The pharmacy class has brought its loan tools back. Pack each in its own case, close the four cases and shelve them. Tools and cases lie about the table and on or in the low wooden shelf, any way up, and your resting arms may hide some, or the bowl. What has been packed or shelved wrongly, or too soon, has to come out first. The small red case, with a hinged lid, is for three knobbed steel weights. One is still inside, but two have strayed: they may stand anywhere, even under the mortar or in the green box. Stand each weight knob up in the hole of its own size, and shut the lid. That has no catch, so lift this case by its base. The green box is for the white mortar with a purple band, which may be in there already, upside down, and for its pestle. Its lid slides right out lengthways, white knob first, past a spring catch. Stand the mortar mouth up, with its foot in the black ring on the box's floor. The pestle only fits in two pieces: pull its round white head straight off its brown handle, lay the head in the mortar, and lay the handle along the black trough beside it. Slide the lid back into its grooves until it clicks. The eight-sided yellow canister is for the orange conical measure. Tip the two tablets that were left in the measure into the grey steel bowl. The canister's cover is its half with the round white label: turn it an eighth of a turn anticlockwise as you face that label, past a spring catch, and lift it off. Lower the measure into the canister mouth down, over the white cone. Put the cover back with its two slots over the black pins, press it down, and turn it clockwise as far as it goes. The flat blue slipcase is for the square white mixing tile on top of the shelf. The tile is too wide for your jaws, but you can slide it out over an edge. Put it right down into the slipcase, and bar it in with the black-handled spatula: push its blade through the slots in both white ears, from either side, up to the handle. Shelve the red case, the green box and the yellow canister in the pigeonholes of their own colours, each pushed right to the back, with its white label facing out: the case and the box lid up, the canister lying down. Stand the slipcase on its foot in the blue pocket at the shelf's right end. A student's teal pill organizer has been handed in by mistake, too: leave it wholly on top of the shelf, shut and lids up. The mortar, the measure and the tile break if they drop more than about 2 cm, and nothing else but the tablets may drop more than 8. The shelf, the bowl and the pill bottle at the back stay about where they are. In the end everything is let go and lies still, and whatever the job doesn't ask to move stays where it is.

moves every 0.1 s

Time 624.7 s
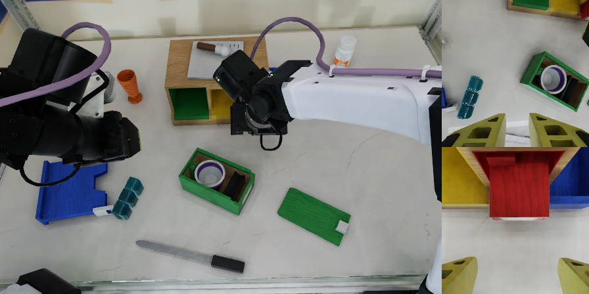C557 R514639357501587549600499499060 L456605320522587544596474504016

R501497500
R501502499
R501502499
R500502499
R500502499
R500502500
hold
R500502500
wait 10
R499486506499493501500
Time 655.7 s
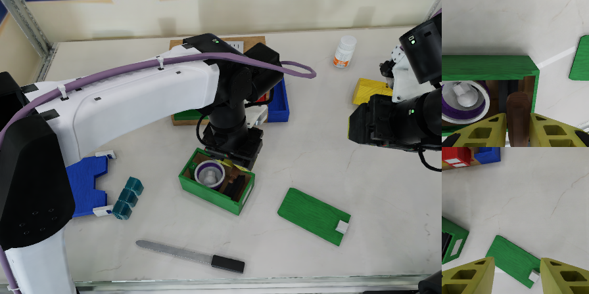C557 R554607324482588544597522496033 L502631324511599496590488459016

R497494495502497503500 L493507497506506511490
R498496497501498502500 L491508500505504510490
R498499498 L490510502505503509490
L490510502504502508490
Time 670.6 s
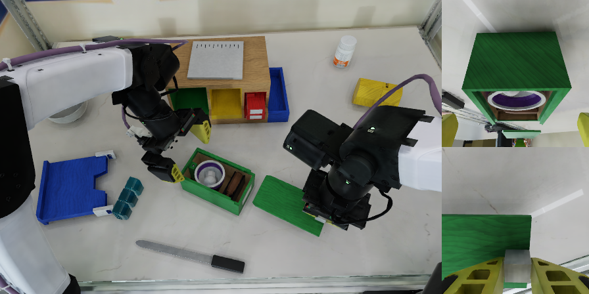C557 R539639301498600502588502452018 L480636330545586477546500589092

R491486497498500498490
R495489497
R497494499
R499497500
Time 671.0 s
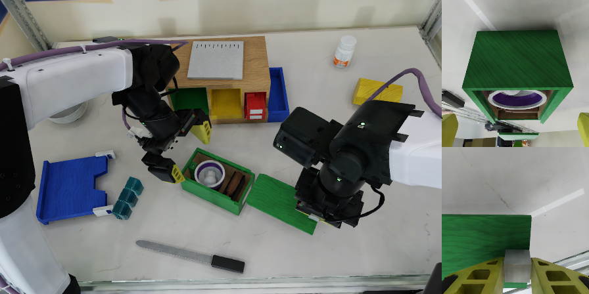C557 R536637301498600501588502453018 L480636330546586476546500589092

R497499500
R497497501
R495498502
R494498503500499501490
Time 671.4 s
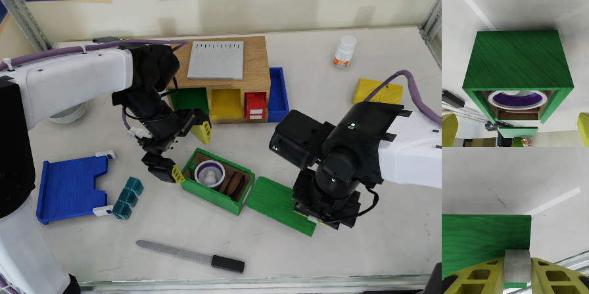C557 R536639301501600499588499452018 L480636330546586476546500589092

R493499504
R493497504
R494496504
R494495504
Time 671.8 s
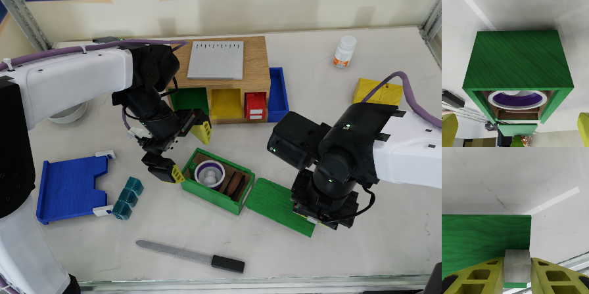C557 R536639301501600499588498452018 L480636330546586476546500589092

R494495504
R495495504
R495495503
R497497502
R498498500
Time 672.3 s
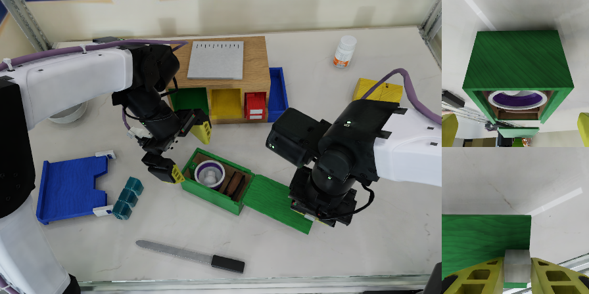C557 R535638302500600500588500452018 L480636330546586476546500589092

hold
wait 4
L508508497501501500500
L514514494
L515514493501502500500
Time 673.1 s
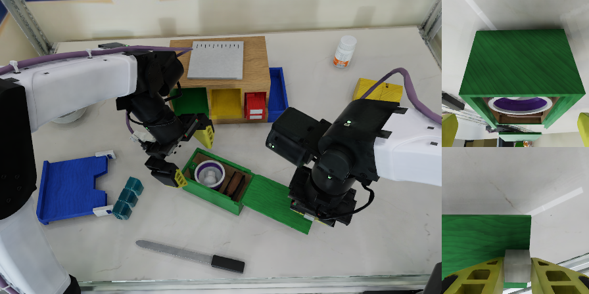C557 R534638302499600500588501453018 L482638329545586476547500588092

L514514496
L511514500
L508515500
L507515500
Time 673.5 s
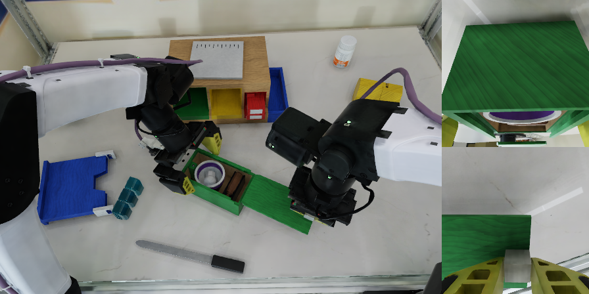C557 R534638302499600500588501453018 L485642326545586476548499588092

L505514501
L504514501
L503513501499499501500
L503514501
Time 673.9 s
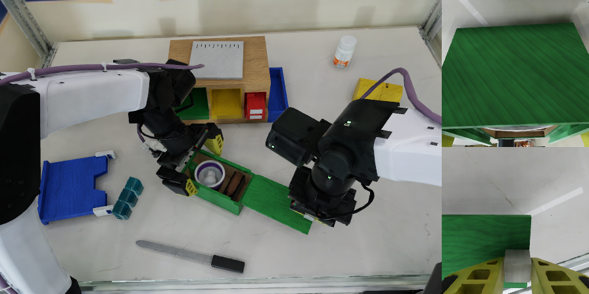C557 R534638302499600500588501453018 L486643327546586478548497588092

L502516500498498501500
L501518499497498502500
L500516499497499502500
L501513500
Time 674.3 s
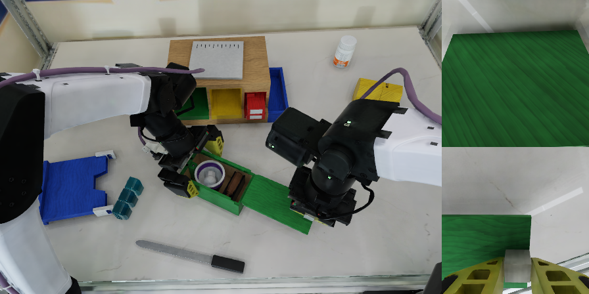C557 R534638302499600500588501453018 L486645327546586478546498589092

L501510499
L500510499
L500510498
L500510498
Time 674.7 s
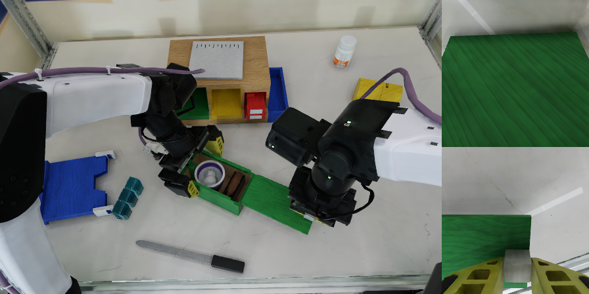C557 R534638302499600500588501453018 L486645327546586478546498589092

L500509498
L500505499
L500502500
hold
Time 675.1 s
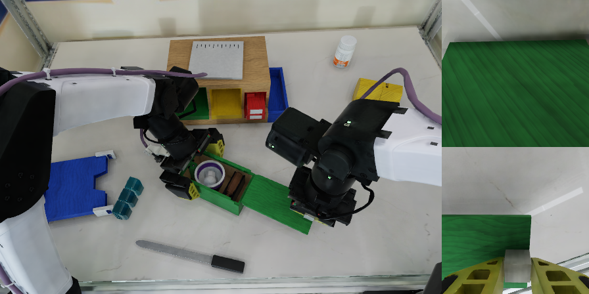C557 R534638302499600500588501453018 L487647327546586476546500589092

hold
L500500501500500500460
L500500501500500500460
L500500501500500500460
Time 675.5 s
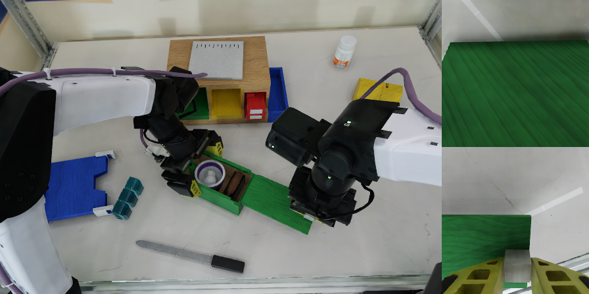C557 R534638302499600500588501453018 L487648326546586476546500589079

L499500501500500500460
L500500501500500500460
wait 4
R499503502
R498505503
R498506504
R498506504
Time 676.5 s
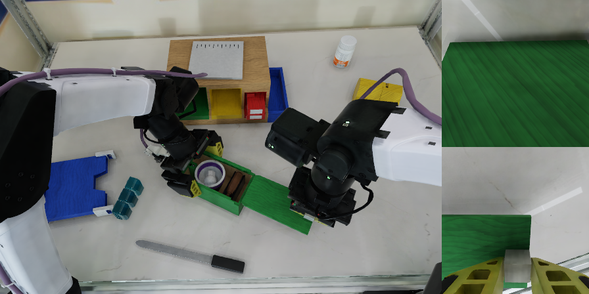C557 R534639302500600499588500453018 L487648326546586476546500589079

R497505504
R497504504
R497504504
R497504504
R497504504
R497503504
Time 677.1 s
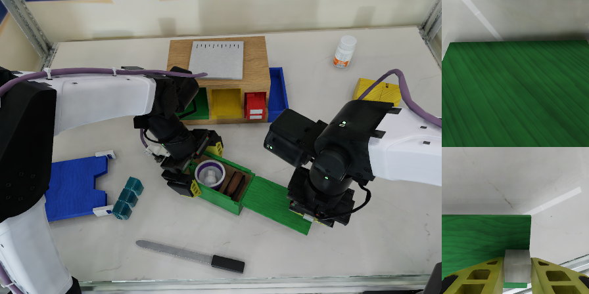C557 R534639302500600499588499453018 L487648326545586476546500589079

R498502504
R499501503
hold
hold
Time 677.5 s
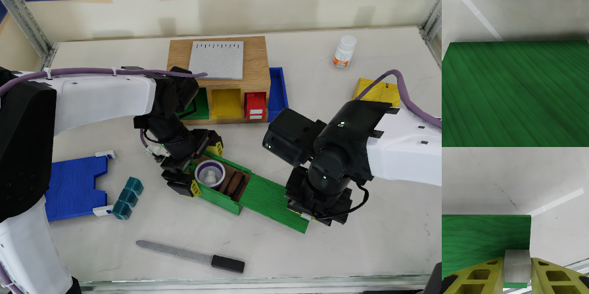C557 R533640303499600500589501454018 L487648326545586476546500589079

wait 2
R501502500
R500504501
R500504501
R500503501
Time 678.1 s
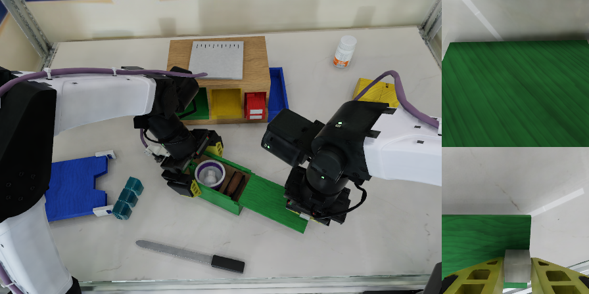C557 R533640303499600500589501454018 L487648326545586476546500589079

R501502500
R502501500
R502501500
R502501500
R502501499
R502501499
R501501499
R502501499
R501501499
R501501499
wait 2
R498500500499500498490
R495500501498500497490
R492500502499500497490
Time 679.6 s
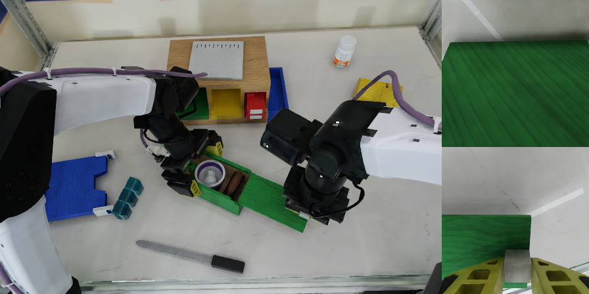C557 R533641304499600500589500453018 L487648326545586476546500589079

R491500502
R493499502
R492499501
R491499501
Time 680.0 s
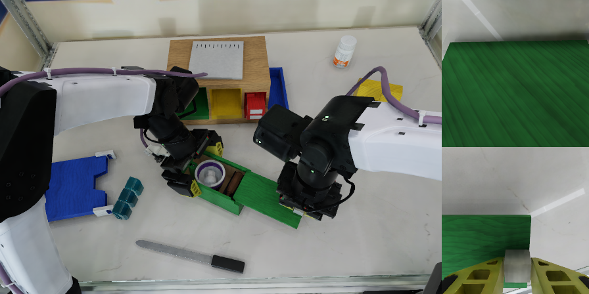C557 R530641305500600499589500453018 L487648327545586476546500589079

R491499501
R490499502
R489499503
R488500504
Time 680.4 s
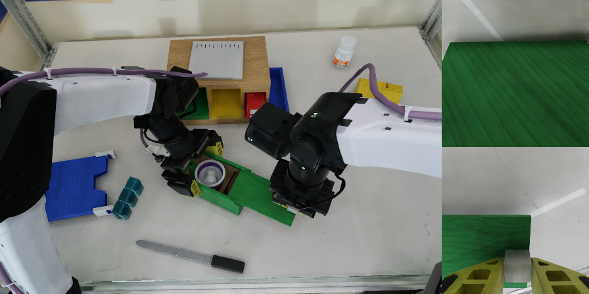C557 R528641306500600499589500454018 L487648327545586476546500589079

R489500504500501499490
R489500503
R488500504
R486500505
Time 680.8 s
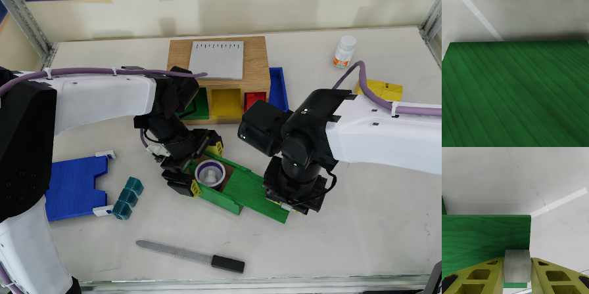C557 R525641308500600499589500454018 L487648327545586476546500589079

R486500506
R486500505
R486499505
R486500505
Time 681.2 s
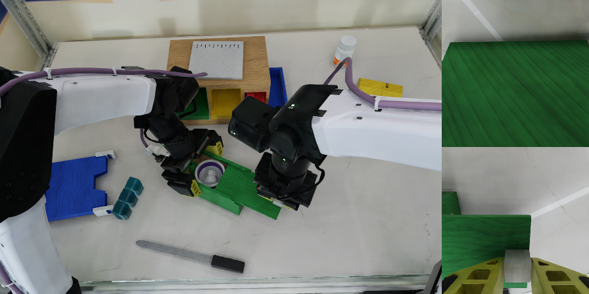C557 R521641310499600499589500453018 L487648327546586476546500589079

R486500505
R486500505501501499490
R488500504
R488500504
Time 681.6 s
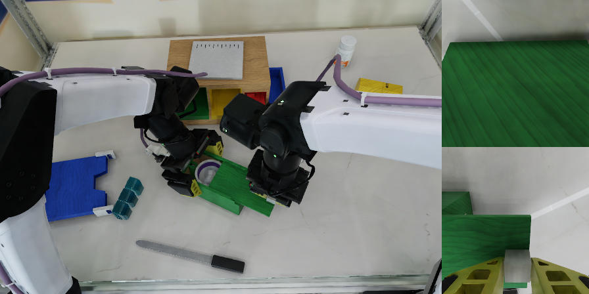C557 R518641311499600499588500453018 L487648327546586476546500589079

R486500506
R484500506
R484500507
R484500506
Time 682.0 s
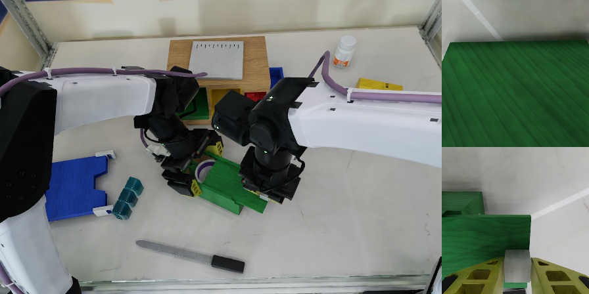C557 R515640313499600498588500453018 L487648327546586476546500589079

R484500506
R484500507
R484500506
R484500506
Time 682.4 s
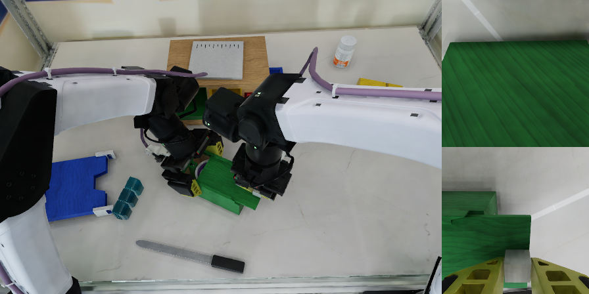C557 R511640315499600498588500453018 L487648327546586476546500589079

R484500506
R484500506
R484500506
R484500506
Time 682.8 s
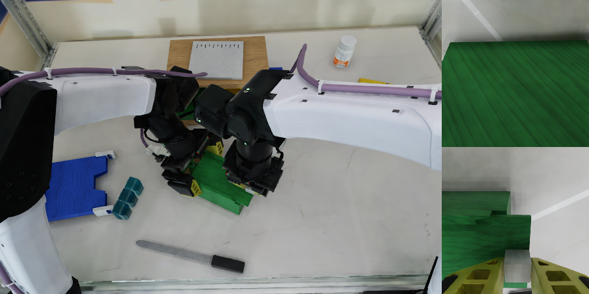C557 R508640317500600498588500453018 L487648327546586476546500589079

R484500507
R484500507
R485500506
R484501506
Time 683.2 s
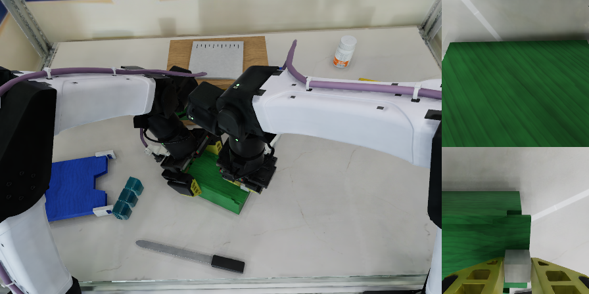C557 R506640318501600498588498453018 L487648327546586477546500589079

R482501507
R480501508
R481502507502500502490 L500500498
R481502507502500503490 L500500498
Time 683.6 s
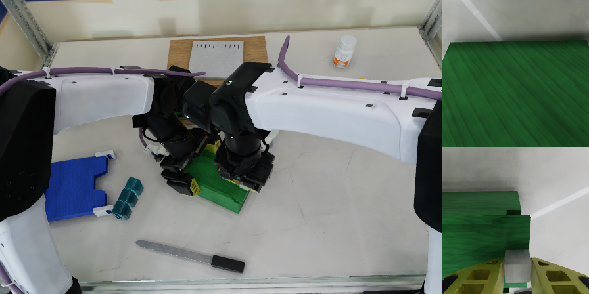C557 R506640319504600496588495454018 L486647327546586477545500589079

R481502506503500504490 L501500497
R481502506503500504490 L501500497
R481502506503500504490 L501500497
R481502506503500504490 L501501497
R481502506503500504490 L501500497
R481502506503500504490 L501500497
R481502506503500504490 L501500497
R481502506503500504490 L501500497
R481502506503500504490 L501501497
R481502506503500504490 L501500497
R481502506503500504490 L501500497
R481502506503500504490 L501500497
R481502506503500504490 L501500497
R481502506503500504490 L501500497
R481502506503500504490 L501500497
R481502506503500504490 L501500497
R481502506503500504490 L501500497
R481502506503500504490 L501501497
R481502506503500504490 L501500497
R481502506503500504490 L501500497
R481502506503500504490 L501500497
R481502506503500504490 L501500497
R481502506503500504490 L501500497
R481502506503500504490 L501500497
R481502506503500504490 L501500497
R481502506503500505490 L501500497
R481502506503500504490 L501501497
R481502506503500504490 L501500497
R481502506503500505490 L501500497
R481502506503500505490 L501500497
R481502506503500504490 L501500497
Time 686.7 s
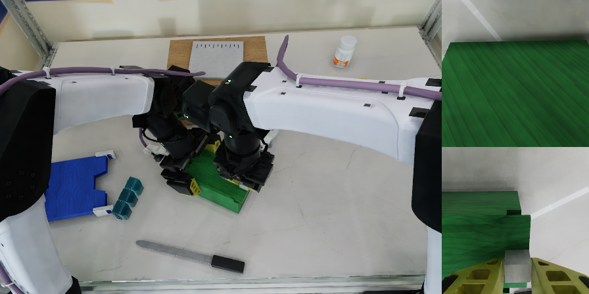C557 R506640319504600496588494454018 L486647327546586477545500589079

R481502506503500504516 L497497501501501501514
R481502506503500505516 L494493505502501501514
R482492506504500505514 L490486506501502501513
R486480504503500505500 L487478506
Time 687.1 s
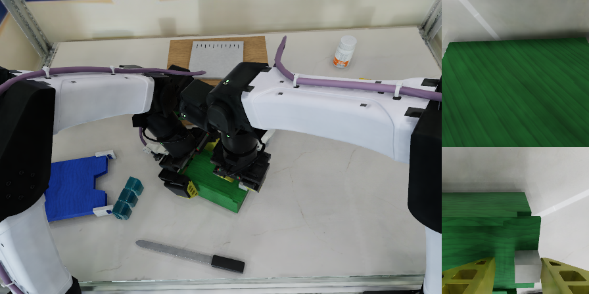C557 R503640320502600498589498454032 L486647328545586477547499588092

R489472503503500504500 L484469506
R493467500 L480464506
R498471496499500499500 L482464503
R502476493498500497500 L486465500499498500500
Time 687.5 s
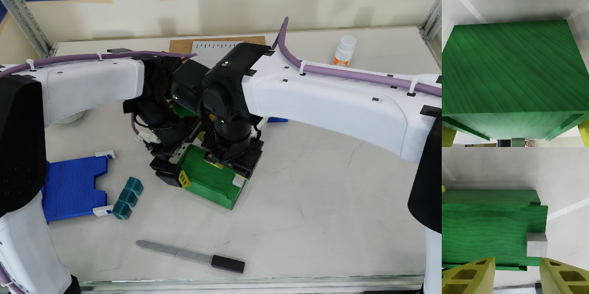C557 R499633323496600503589505454033 L483642330545586476547499588092

R506486490496500495500 L491471497
R508495488496500494500 L493475498
R509500488496500494500 L494477500
R507500489496501495500 L495478502502498499500
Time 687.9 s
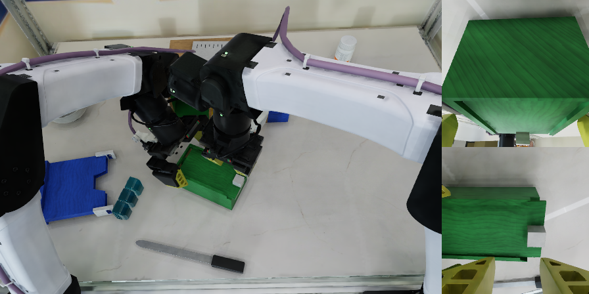C557 R499629323496600502589505454033 L481640329544586474547503588092

R507500490497501495500 L495479502503498498500
R506500490497501495500 L495479503503498498500
R505499492497500496500 L496481502503499499500
R504499495 L498488501
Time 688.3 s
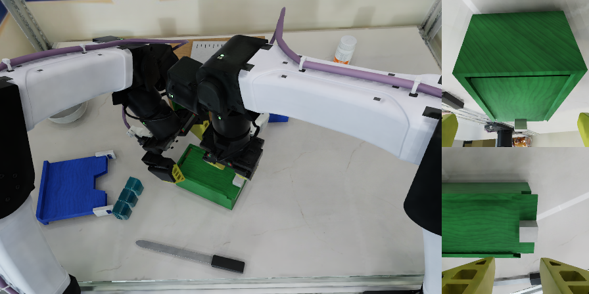C557 R500630321499600500589501454033 L480636330545586477546500589092

R503499498 L500497499
L499502498
L500502499
L500502500
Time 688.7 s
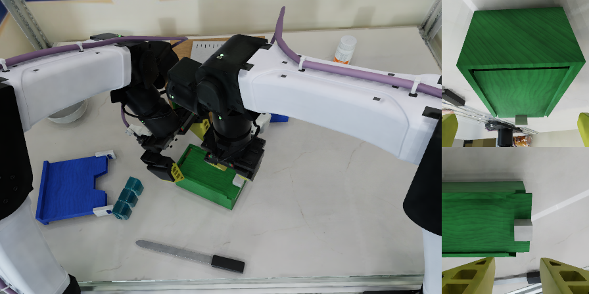C557 R500630321501600499589499454033 L480634330545586477546499589092

L500502500
L500502500
L500502500
L500502500
L500502500
L500502500
L500502500
L500502500
L500502500
L500502500
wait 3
R502499505503493504500 L490501504499500500500
R504500510505486508500 L480500508498501500500
R506499508507480511500 L472497513498499500500
R505492506509477514500 L470494515498498501500
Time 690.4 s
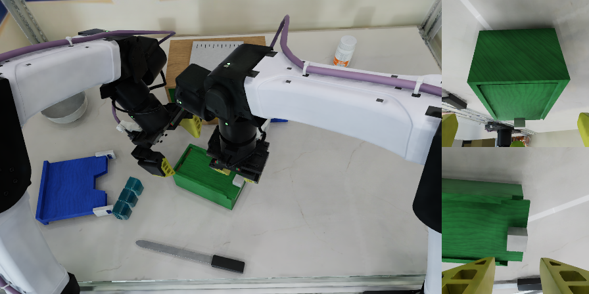C557 R502633320500600499592500462033 L476634333546586478545499589092

R501485505511476516508 L484499508
R496483503511475516508 L497505501499500500500
R495487501511475515500 L505511495
R496489500511475514500 L507513493
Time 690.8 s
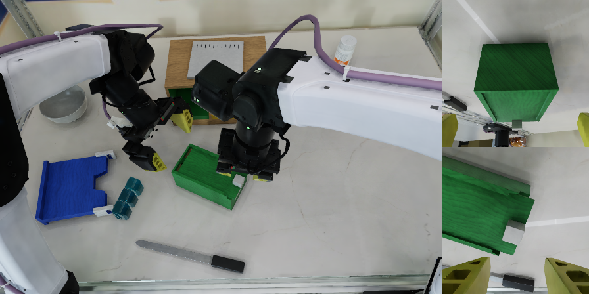C557 R504631319488599504598512486040 L471634335546586479544499590092

R498490500512475513500 L508511495
R497488502513476514500 L508507498
R497487504514476514500 L506505500
R498487506515476514500 L505505500
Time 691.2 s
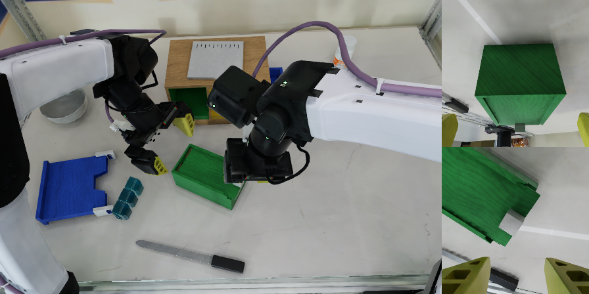C557 R506630317479598507598520509040 L472635334545586478545499589092

R498487506516476514500 L505505499
R498487506517476514500 L504503500
R497487506518476514500 L503502500
R497486506519476514500 L502502500
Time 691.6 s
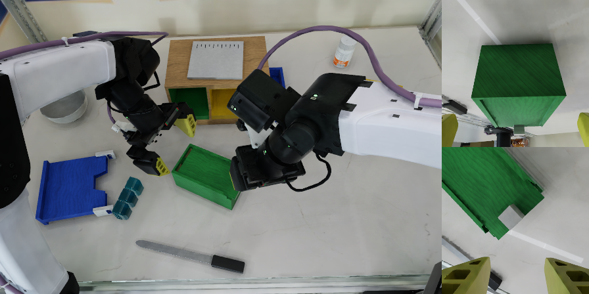C557 R508630316470595512591525532040 L472636334545587479545498590092

R496486507520476514500 L501502499
R496485507521476514500 L501501499
R495485507522476513500
R495484507523477513500
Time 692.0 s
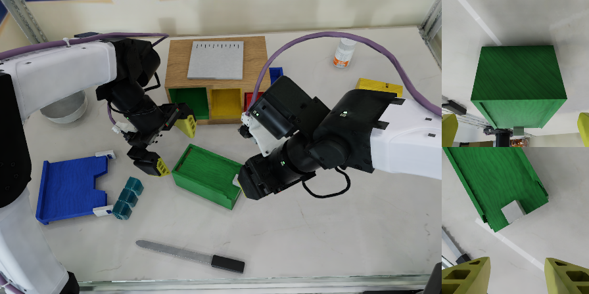C557 R510630315461590516580525554040 L472636334545587479544499590092

R495484507523477513500
R496484507524478512500
R495483507524478512500
R495482507525478512500
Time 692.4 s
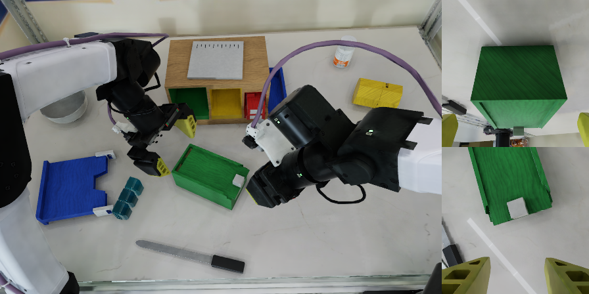C557 R512629314452585521566519572040 L473636334545586478544499590092

R495482507525479512500
R495482507526480512500
R493484507524482511500
R490485509523484511500
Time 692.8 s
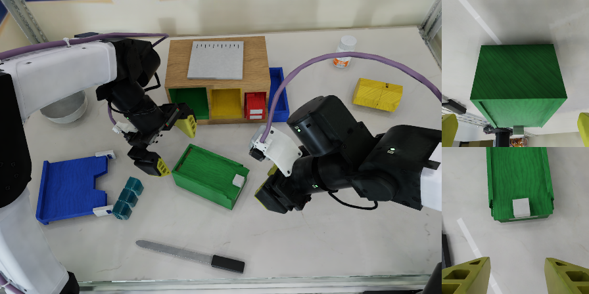C557 R513629313445580525552509585040 L473636334546586478544499590092

R487488511518489510500
R486489511514493510500
R485489511511496510500
R487491509509497509500
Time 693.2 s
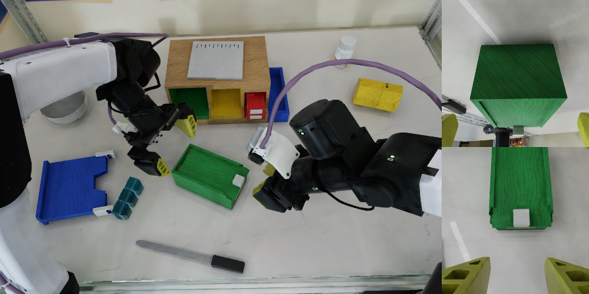C557 R512629315441576528547504588040 L473636334546586478544499590092

R488495508507497507500
R488498507506498506500
R488500507505498505500
R490497506505498506500
